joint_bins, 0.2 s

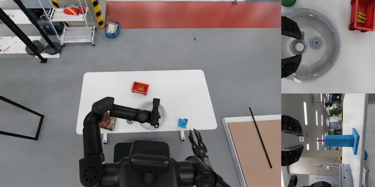R joints 61 -50 6 -97 150 65 9, 241 -359 160, 98 20 0, -20 98 0, 23. L joints -86 14 -110 -107 144 -4 72, 378 -82 100, 33 -7 -94, -18 -98 0, 42. Camera 69 41 1227, 41 -2 -91, -2 -100 2

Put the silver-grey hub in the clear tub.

128 128 128 128 128 128 128 64 132 126 125 133 124 127 124 0
